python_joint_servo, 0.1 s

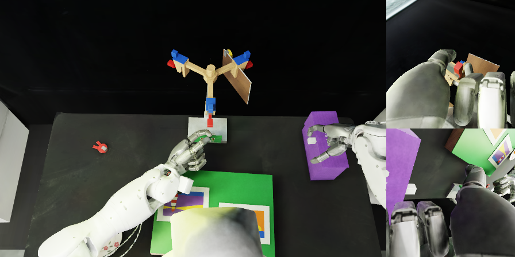R joints 72 -65 26 78 -93 43 6, 497 -337 196, -20 35 -91, -96 11 26, 93, tips -62 -45 199, -60 -152 199, -22 -77 99, -1 -79 92, 17 -86 81. L joints 48 -39 22 89 -6 -5 12, 514 10 236, 24 -83 50, 70 -21 -68, 28, tips -45 80 196, -44 115 196, -20 76 100, 0 78 94, 19 84 83. Camera 49 44 1232, 45 1 -90, 2 -100 -1
right.servo_j([1.257, -1.137, 0.460, 1.356, -1.615, 0.758, 0.105])
right.gripper.move(0.093)
right.move_thumb(-0.062, -0.045, 0.199)
right.move_index(-0.060, -0.152, 0.199)
right.move_middle(-0.022, -0.077, 0.099)
right.move_ring(-0.001, -0.079, 0.092)
right.move_little(0.017, -0.086, 0.081)
left.servo_j([0.843, -0.676, 0.392, 1.548, -0.108, -0.094, 0.217])
left.gripper.move(0.028)
left.move_thumb(-0.045, 0.080, 0.196)
left.move_index(-0.044, 0.115, 0.196)
left.move_middle(-0.020, 0.076, 0.100)
left.move_ring(0.000, 0.078, 0.094)
left.move_little(0.019, 0.084, 0.083)

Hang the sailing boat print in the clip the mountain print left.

right.servo_j([1.233, -1.089, 0.397, 1.468, -1.725, 0.724, 0.152])
right.gripper.move(0.095)
left.move_thumb(-0.045, 0.081, 0.195)
left.move_index(-0.043, 0.115, 0.196)
